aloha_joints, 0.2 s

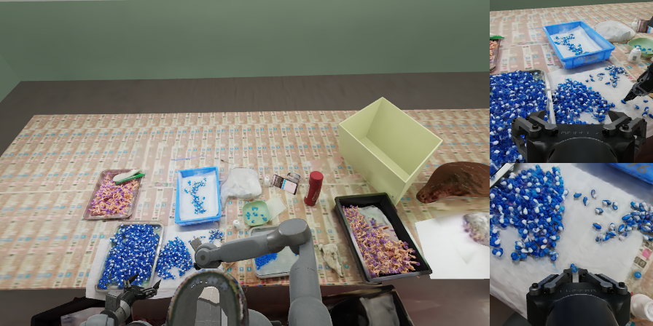R joints 6 85 -78 93 130 -25 60, 389 138 23, 25 18 -95, 59 -81 0, 10. L joints 129 -72 -73 -136 -27 30 32, 293 335 158, 77 -23 -59, -27 -96 2, 102. Camera -89 -58 1297, 66 -1 -75, -2 -100 0
[2.256, -1.265, -1.276, -2.366, -0.471, 0.523, 0.554, 1.00, 0.096, 1.475, -1.369, 1.625, 2.266, -0.438, 1.050, 0.10]

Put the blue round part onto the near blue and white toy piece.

[2.256, -1.265, -1.276, -2.366, -0.471, 0.523, 0.554, 1.00, 0.110, 1.479, -1.358, 1.623, 2.289, -0.450, 1.055, 0.03]
